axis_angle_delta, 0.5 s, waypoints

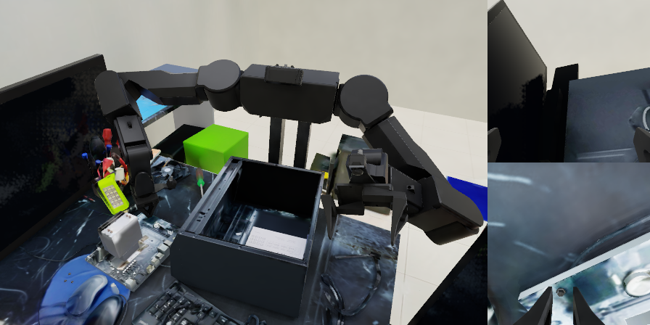R 343 -393 27, 1 0 -100, 67 74 0, 15. L 539 217 333, 96 -2 -28, -10 -95 -29, 99. Base. Camera 959 139 744, -78 -26 -56, -31 95 0

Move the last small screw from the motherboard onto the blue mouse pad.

right position: 0.1 0.0 -0.3; rotation: -0.91 0.40 0.09 0.1; gripper: 1.5
left position: 0.0 0.0 0.0; gripper: 10.0
base: 0.0 0.0 0.0
